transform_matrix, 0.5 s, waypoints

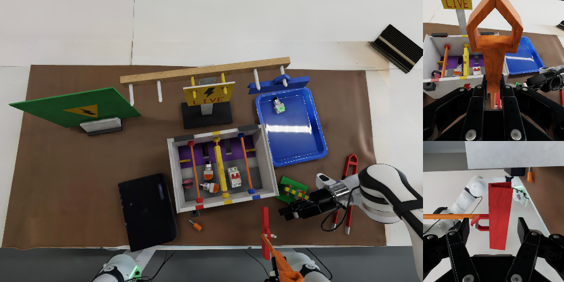R 300 -248 174, -34 94 -8, 0 -8 -100, 65. L 236 -152 379, 81 -3 -58, 2 -100 8, 20. Camera 454 18 866, 15 -2 -99, 0 -100 2
right matrix: 0.940 -0.001 -0.342 0.300 0.340 -0.083 0.937 -0.248 -0.030 -0.997 -0.078 0.174; gripper: 0.065
left matrix: 0.581 0.017 0.814 0.236 0.076 -0.997 -0.033 -0.152 0.811 0.081 -0.580 0.379; gripper: 0.020

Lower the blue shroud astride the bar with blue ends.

right matrix: 0.936 -0.008 -0.352 0.302 0.351 -0.071 0.934 -0.250 -0.033 -0.997 -0.064 0.170; gripper: 0.066
left matrix: 0.580 0.018 0.815 0.236 0.077 -0.997 -0.032 -0.152 0.811 0.081 -0.579 0.379; gripper: 0.000
